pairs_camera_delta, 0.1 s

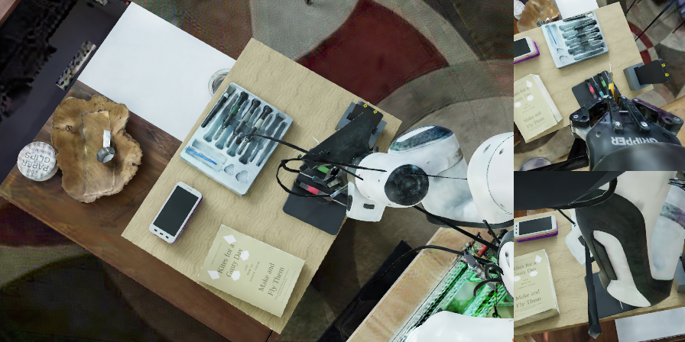R 181 -14 1289, -18 -11 98, 82 -57 8, 11. Camera 1643, 0 -24 -97

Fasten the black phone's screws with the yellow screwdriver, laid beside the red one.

position x=-23 y=+43 z=+17 rotation rx=-3.6 ry=-4.8 rz=-15.3 grip=-10
